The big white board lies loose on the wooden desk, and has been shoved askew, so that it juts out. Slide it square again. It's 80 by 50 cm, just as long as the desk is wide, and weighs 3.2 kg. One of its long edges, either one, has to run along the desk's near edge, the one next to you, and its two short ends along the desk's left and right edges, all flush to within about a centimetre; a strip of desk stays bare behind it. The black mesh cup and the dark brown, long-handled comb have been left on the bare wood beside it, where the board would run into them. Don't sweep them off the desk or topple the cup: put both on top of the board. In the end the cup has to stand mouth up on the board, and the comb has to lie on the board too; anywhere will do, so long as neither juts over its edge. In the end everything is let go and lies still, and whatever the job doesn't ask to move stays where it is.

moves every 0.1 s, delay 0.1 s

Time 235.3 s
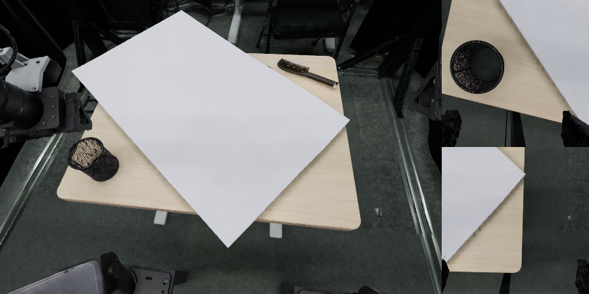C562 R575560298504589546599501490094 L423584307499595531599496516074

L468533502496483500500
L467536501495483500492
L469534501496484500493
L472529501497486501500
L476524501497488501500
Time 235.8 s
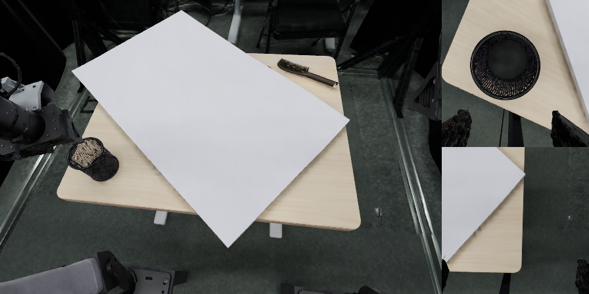C562 R575560298504589546599501490094 L412597306494597523594497535061

L484515502499492501500
L486514501498493501495
L488513499498493501495
L487515498497493500500
L488515496497493500500
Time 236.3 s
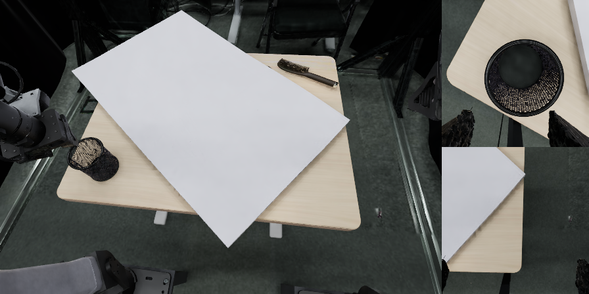C562 R575560298504589546599501490094 L407602306492597521591499542056

L489513497497493500500
L491512497498494500500
L491512497498494500500
L491512496497494500500
L492510496497495500500
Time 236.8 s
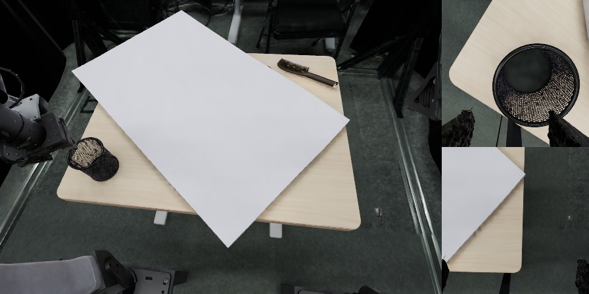C562 R575560298504589546599501490094 L404605306491598519588499547056

L494508497498496500500
L495506497498497500500
L496506496498497499500
L497506496498497499500
L497505496498497499500
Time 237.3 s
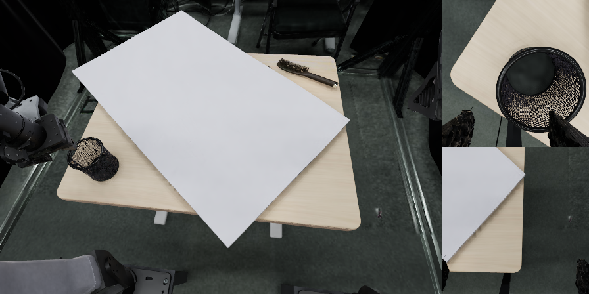C562 R575560298504589546599501490094 L403607306490598519587500549056

L498504497
L499503498
L499502498
hold
hold
